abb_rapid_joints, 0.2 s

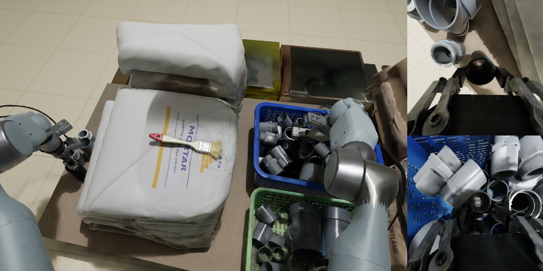R joints -152 -77 25 25 105 19 -68, 653 -306 132, 1 28 -96, 100 -5 0, 64. L joints 139 49 -23 -53 -102 15 46, 470 596 97, 0 0 -100, -51 -86 0, 57. Camera 110 -5 1036, 53 8 -84, 14 -99 0
T_ROB_R: MoveAbsJ [-152.0,-76.5,24.6,25.5,105.0,19.4,-68.1], vmax, fine, tool0;
T_ROB_R: g_MoveTo 64.0;
T_ROB_L: MoveAbsJ [138.7,49.4,-22.6,-52.6,-102.3,15.3,45.7], vmax, fine, tool0;
T_ROB_L: g_MoveTo 56.7;

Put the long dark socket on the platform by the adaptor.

T_ROB_R: MoveAbsJ [-152.3,-76.5,24.7,25.4,105.1,19.2,-67.8], vmax, fine, tool0;
T_ROB_R: g_MoveTo 62.6;
T_ROB_L: MoveAbsJ [139.6,49.3,-23.0,-52.1,-102.5,15.0,45.5], vmax, fine, tool0;
T_ROB_L: g_MoveTo 15.5;
